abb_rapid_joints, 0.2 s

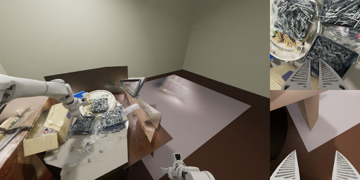R joints -67 0 -1 -101 1 -55 0, 432 -216 -153, 50 2 -87, 1 -100 -2, 119. L joints -43 47 128 -63 -47 29 -29, 682 451 92, 38 9 -92, -79 -49 -37, 24. Base. Camera 41 23 698, 87 1 -49, 1 -100 0
T_ROB_R: MoveAbsJ [-66.7,0.2,-0.6,-101.2,0.8,-54.6,0.0], vmax, fine, tool0;
T_ROB_R: g_MoveTo 119.2;
T_ROB_L: MoveAbsJ [-43.3,47.4,127.5,-62.6,-47.2,28.6,-29.1], vmax, fine, tool0;
T_ROB_L: g_MoveTo 24.3;
Set_base [0.0,0.0,0.0];

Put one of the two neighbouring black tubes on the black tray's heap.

T_ROB_L: MoveAbsJ [-42.3,47.1,127.4,-61.5,-47.3,28.1,-28.8], vmax, fine, tool0;
T_ROB_L: g_MoveTo 20.1;
